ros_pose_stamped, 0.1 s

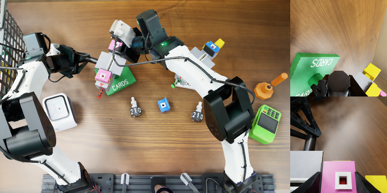R 456 136 148, 28 78 -57, 94 -34 0, 40. L 439 259 97, 50 -55 -67, 67 -24 71, 20. Camera 30 32 906, 30 1 -95, 0 -100 -1
right_pose: {position: {x: 0.4556, y: 0.1363, z: 0.1482}, orientation: {x: -0.724, y: -0.509, z: -0.381, w: 0.267}}
right_gripper: {position: 0.0398}
left_pose: {position: {x: 0.4387, y: 0.2591, z: 0.0966}, orientation: {x: 0.784, y: 0.468, z: 0.083, w: 0.400}}
left_gripper: {position: 0.0201}

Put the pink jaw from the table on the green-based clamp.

right_pose: {position: {x: 0.4543, y: 0.1345, z: 0.1461}, orientation: {x: -0.724, y: -0.510, z: -0.384, w: 0.261}}
right_gripper: {position: 0.0252}
left_pose: {position: {x: 0.4388, y: 0.2593, z: 0.0966}, orientation: {x: 0.784, y: 0.468, z: 0.083, w: 0.400}}
left_gripper: {position: 0.0139}
